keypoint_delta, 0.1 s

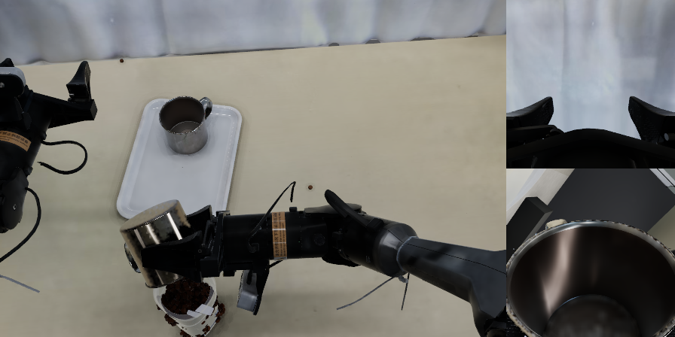R -113 579 208, -100 7 -3, -3 -74 -67, 79. L -281 530 439, 4 17 98, -100 0 4, 99. Camera 820, 0 88 48, 100 0 0

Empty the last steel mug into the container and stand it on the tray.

R500510501499471470501532526 L500500500496500501505500500
